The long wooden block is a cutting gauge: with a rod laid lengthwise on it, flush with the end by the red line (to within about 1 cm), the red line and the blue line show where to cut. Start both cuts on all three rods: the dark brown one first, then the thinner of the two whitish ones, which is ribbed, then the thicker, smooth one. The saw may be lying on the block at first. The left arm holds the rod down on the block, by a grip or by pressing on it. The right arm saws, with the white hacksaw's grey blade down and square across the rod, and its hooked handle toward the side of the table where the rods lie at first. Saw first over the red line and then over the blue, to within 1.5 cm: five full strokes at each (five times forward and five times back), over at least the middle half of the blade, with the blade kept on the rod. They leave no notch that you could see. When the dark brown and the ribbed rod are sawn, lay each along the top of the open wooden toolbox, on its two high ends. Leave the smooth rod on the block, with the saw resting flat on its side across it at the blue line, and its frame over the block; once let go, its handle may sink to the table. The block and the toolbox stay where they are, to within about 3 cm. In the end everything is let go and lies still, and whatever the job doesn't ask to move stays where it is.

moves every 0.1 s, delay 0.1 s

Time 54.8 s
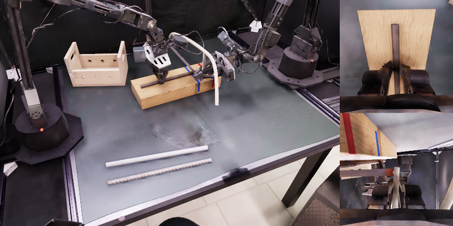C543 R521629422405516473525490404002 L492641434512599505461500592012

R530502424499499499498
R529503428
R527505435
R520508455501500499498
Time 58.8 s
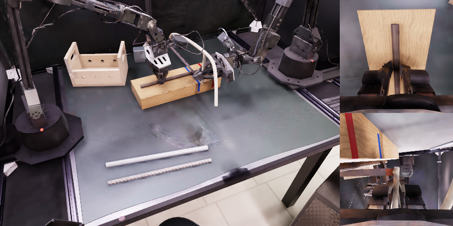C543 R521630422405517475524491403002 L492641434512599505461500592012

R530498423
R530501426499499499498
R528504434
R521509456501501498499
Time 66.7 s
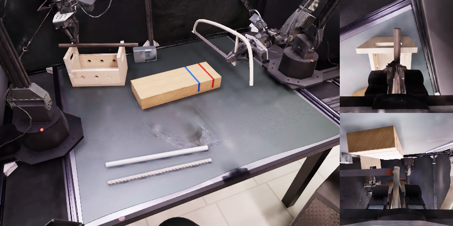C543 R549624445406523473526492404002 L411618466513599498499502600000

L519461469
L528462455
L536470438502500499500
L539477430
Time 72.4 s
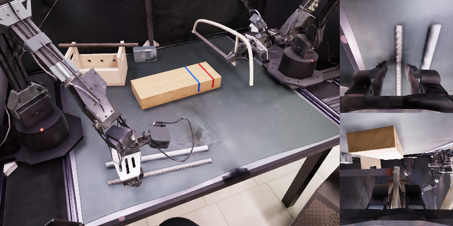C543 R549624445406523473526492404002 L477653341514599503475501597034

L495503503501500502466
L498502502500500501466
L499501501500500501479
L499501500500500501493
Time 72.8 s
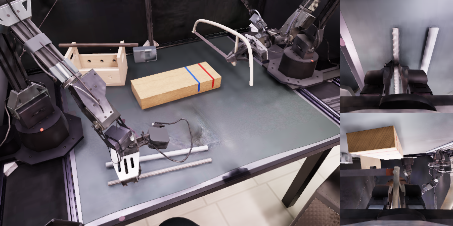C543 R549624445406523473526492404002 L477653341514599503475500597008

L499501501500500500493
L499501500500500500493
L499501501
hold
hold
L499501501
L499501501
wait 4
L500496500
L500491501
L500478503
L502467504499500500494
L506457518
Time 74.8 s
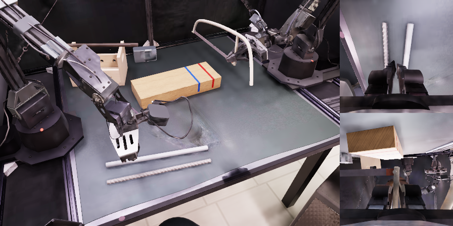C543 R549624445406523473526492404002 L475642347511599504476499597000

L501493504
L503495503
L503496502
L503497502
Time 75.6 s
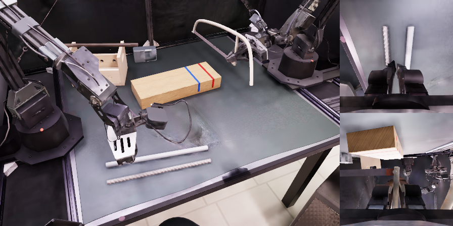C543 R549624445406523473526492404002 L475642348511599504477499597000

L502499499
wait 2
L501499497500500500514
L501500496500500500506
L502500491500500500524
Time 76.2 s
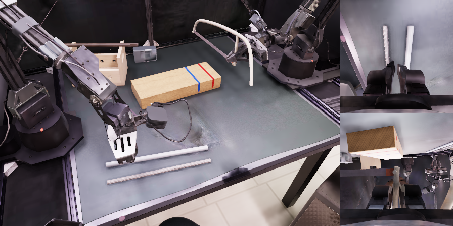C543 R549624445406523473526492404002 L475642348511599504477499597005

L503501487500500499519
L502503484500500499521
L502505483499501498510
L502506488499501498506
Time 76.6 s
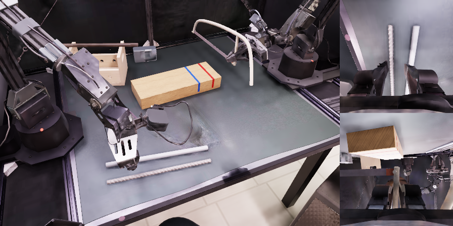C543 R549624445406523473526492404002 L476642344512599503476500597031

L502505492
L500504496
L498503497
L498503498
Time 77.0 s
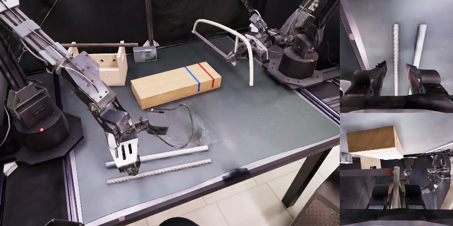C543 R549624445406523473526492404002 L477643342514599502476501597035

L498503498
L498503499
L498502499
hold
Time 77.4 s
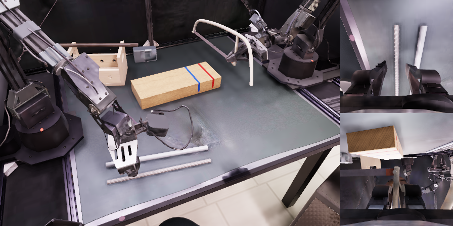C543 R549624445406523473526492404002 L476643342514599502476501597035

hold
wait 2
L499503501
L499505501
L498510501
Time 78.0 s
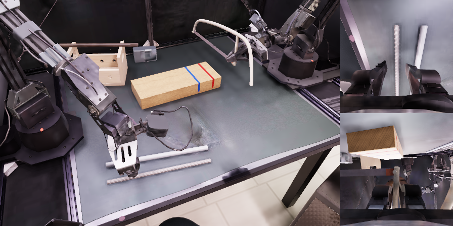C543 R549624445406523473526492404002 L476644342514599502477501597035

L498514500
L498517500
L498517501
L498515500
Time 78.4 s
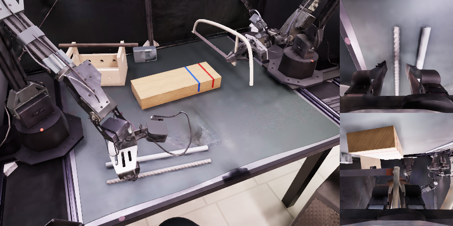C543 R549624445406523473526492404002 L476649342514599502477501597035

L498514501
L499511501
L499509500
L499506500
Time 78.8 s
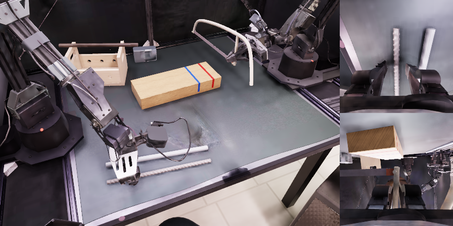C543 R549624445406523473526492404002 L476653342514599502477501597035

L499504500
L499502501
L498502501
L498502501
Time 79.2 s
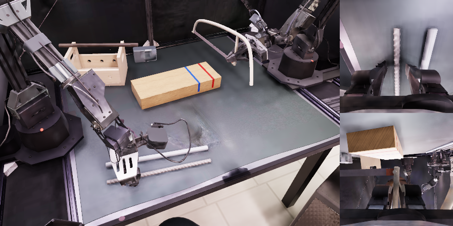C543 R549624445406523473526492404002 L476654342514599502477501597035

L498502501
L498502501
L498502501
L499502500
L498502501
L498502501
L499501501
L498502501
L498502501
L499501501
L499501501
L498501500
L499501501
L498502501
L499501501
L499501501501500500465
L499501501500500501465
L499501502501500501479
L498501503501500501491
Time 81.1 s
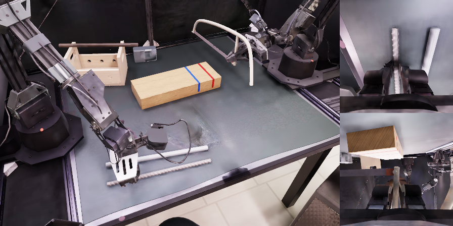C543 R549624445406523473526492404002 L476654341515599502477502597009

L498501502500500501491
L498501503501500501491
L498501503
L498501503
L498501503
L499501503
L499501503
L499501502
L499501502
L499501502
L498501503
L498501502
L498501502
L498501503
L498501503
L499501502
L499496502
L499492503
L499480505
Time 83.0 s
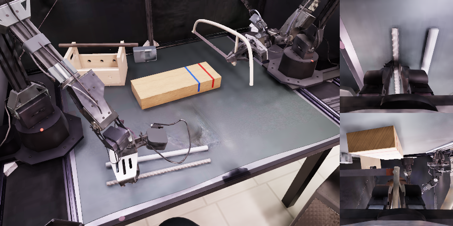C543 R549624445406523473526492404002 L476654341514599503477501597009

L502467506
L508454518498499498491
L515447530497498496491
L520449549497496496491
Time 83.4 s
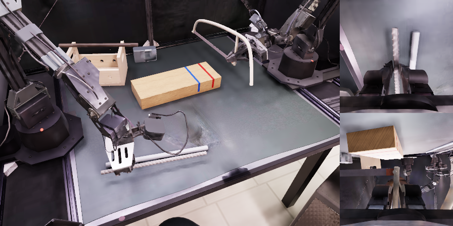C543 R549624445406523473526492404002 L473646347510599505479498598009

L521455561498495496491
L522465569499493496491
L522470572499493495491
L522476574499493496491
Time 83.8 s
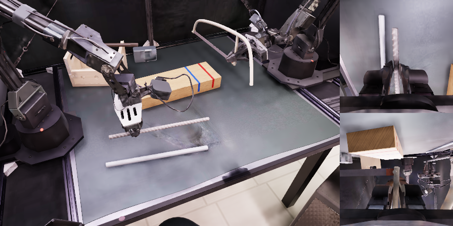C543 R549624445406523473526492404002 L477634369509599504475498597009

L523480576499493496491
L524484577499492495491
L523488578500493495491
L523492579500493496491
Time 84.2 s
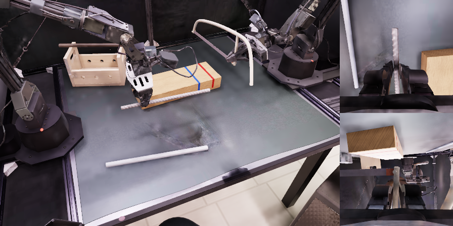C543 R549624445406523473526492404002 L482631398510599504467500594009

L525494579501493496491
L524497573501494496491
L523501568501496496491
L521505555501498495491
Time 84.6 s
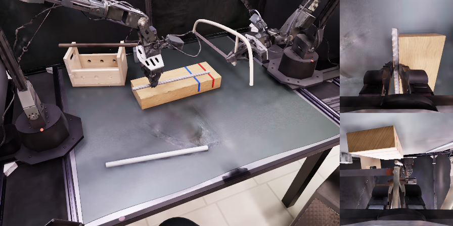C543 R549624445406523473526492404002 L486633421509600504462500593009

L520509545502498495491
L517508529502499495491
L514507517502499496491
L511503510502499496491
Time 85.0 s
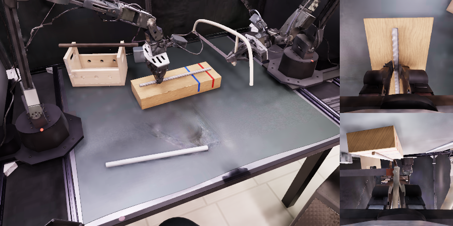C543 R549624445406523473526492404002 L490641433509600503461501592009

L509501507502499496491
L508502507502499496491
L507504506502500497491
L505503505
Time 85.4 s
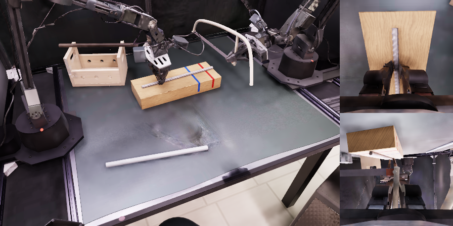C543 R549624445406523473526492404002 L492641434511599505461500592009

L503503504
L503503504
L503503504
L503503503
L503503504
L503503504
L503503504
L502503503
L502503503
L503503503
L503503504
L502503503
L502503503
L503503504
R496501498 L503503504
R492503496 L503503504
R479504491499500502499 L502503503
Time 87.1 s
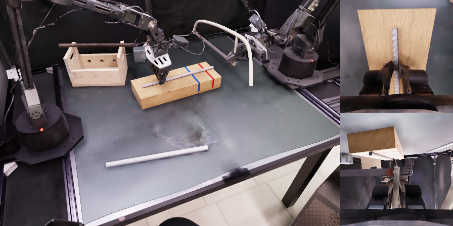C543 R549624445406524474525492404002 L492641434512599505461500592009

R469504487498499504499 L502503503
R464505485498499505499 L503503503
R463506486499500504499 L503503504
R470509488 L503503504
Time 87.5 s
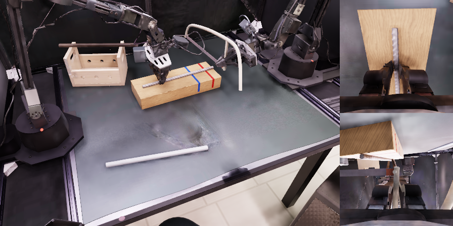C543 R539627442406521473525490404002 L492641434512599505461500592009

R477509489 L503503503
R486508493 L503503504
R493505496 L502503503
R497502497 L502503503
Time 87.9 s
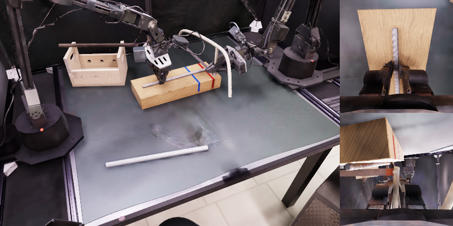C543 R531631439406520474525490404002 L492641434512599505461500592009

R499500498 L503503503
R504500492499501501499 L503503504
R508502486 L502503503
R515500464499501500499 L503503503
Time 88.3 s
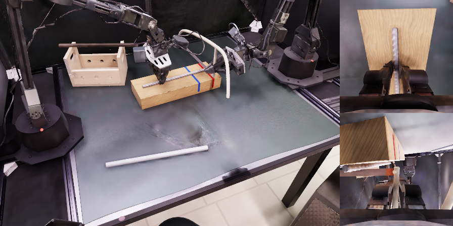C543 R531631437405518475523490403002 L492641434512599505461500592009

R521498448499501500499 L503503503
R529497428498499500499 L502503503
R533497420497498499499 L502503503
R534500426 L503503504
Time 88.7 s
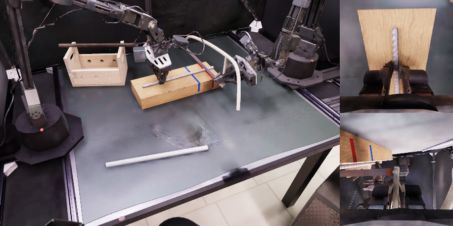C543 R537630418405517475523490403002 L492641434512599505461500592009

R533502434499499498499 L503503504
R526505455501499498499 L503503504
R520507471502499498499 L502503503
R508508497502499498499 L503503503
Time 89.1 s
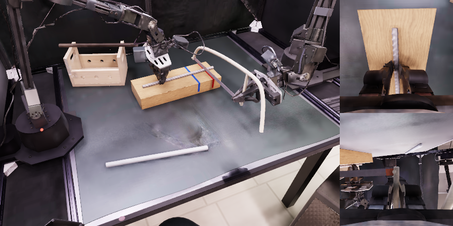C543 R548631397405518473526491404002 L492641434512599505461500592009

R500507515502499498499 L503503504
R490505537 L502503503
R483504554500499498499 L502503503
R473498568 L502503503
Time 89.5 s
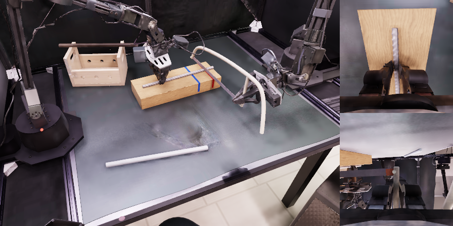C543 R547633401407520470529495404002 L492641434512599505461500592009

R470495573497501499499 L503503504
R471496573496502499499 L503503504
R474496568497502500499 L502503503
R483498551498502500499 L502503503
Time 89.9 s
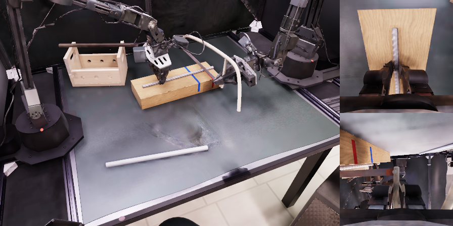C543 R534631425406518472527493404002 L492641434512599505461500592009

R490498538498502499499 L503503503
R502500511 L503503504
R509501494499502499499 L502503503
R516499469498502499499 L502503503
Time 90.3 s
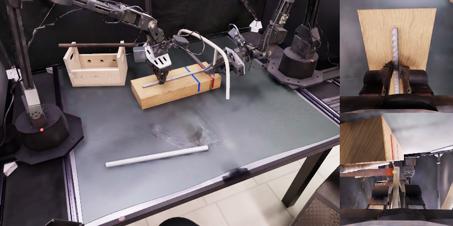C543 R530631437405518475523491403002 L492641434512599505461500592009

R523498448498500500499 L502503503
R530496429 L503503504
R534496420497498500499 L503503503
R534498425497499499499 L503503503
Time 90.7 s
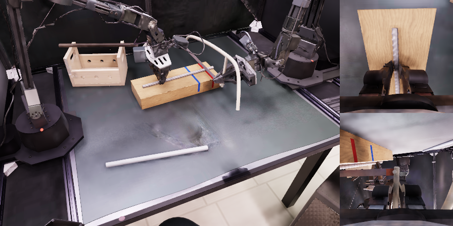C543 R539630415405517475523490403001 L492641434512599505461500592009

R533502433498499498499 L502503503
R525505456501500498499 L502503503
R519507472502500498499 L503503503
R509508498502499498499 L503503504
